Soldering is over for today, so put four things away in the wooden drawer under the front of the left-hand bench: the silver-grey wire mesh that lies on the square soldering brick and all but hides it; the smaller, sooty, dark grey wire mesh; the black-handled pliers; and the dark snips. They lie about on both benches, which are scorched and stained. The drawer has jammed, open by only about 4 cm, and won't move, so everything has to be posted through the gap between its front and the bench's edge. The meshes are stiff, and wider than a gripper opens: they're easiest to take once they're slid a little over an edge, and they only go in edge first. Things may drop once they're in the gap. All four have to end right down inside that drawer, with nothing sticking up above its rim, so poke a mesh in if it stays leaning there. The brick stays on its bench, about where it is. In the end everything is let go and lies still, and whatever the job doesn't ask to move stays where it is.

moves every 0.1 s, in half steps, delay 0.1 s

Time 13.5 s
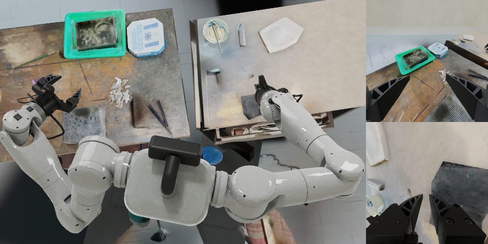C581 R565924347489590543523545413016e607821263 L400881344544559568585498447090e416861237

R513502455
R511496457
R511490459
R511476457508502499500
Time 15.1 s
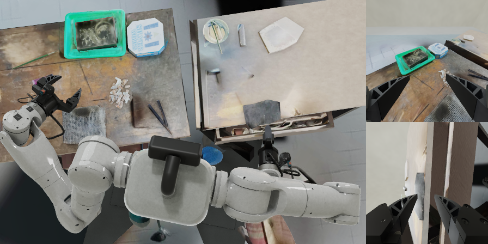C581 R574924310508545589512588454040e607825244 L400881344544559568585498447090e416861237

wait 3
R500500506
R501500510
R502502522
R501502532
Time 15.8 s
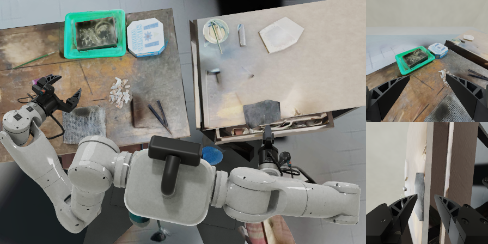C581 R574924311508545589512588454040e607826245 L400881344544559568585498447090e416861237

R501500536
R501500534e497508490
R502500526502500500495e497508486
R503500516502502500495
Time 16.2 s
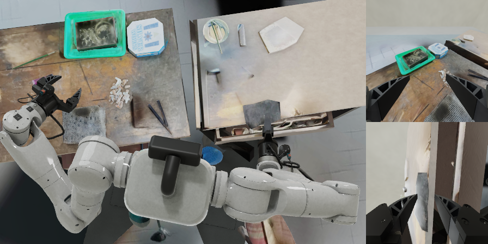C581 R574925318508545589512588454039e607827245 L400881344544559568585498447090e416861237

R501500508500500500461
R500500502500500500464
R500498502500500500479
R502500502500500500494
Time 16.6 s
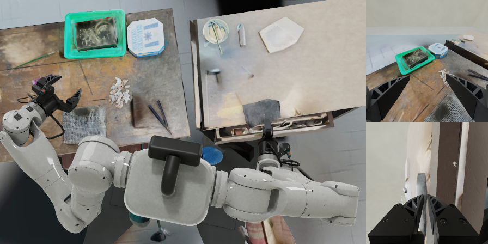C581 R574925319508545589512588455006e606827244 L400881344544559568585498447090e416861237

R502500502500500500494
R502500502500500500494
R496486504498496498494
R492472507498492498494
R487446511496488498495
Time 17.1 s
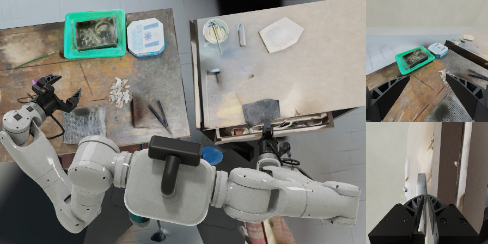C581 R573923319507545589513588454006e607825244 L400881344544559568585498447090e416861237

R483430513494482498495
R461426517493468492495
R441434513489456487495
R414440509486442481495
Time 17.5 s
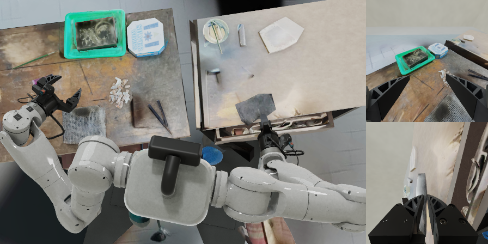C581 R566911322491551585526584452006e610813241 L400881344544559568585498447090e416861237

R400444510488430477495
R392446510488426477495
R395448512488426477495
R391446515490424477495
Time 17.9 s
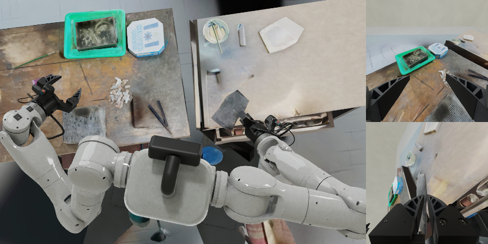C581 R544902321460565564561571466006e610806239 L400881344544559568585498447090e416861237

R387446517490424477495
R380452507498428478495
R378460500506430479495
R372478478512432479495
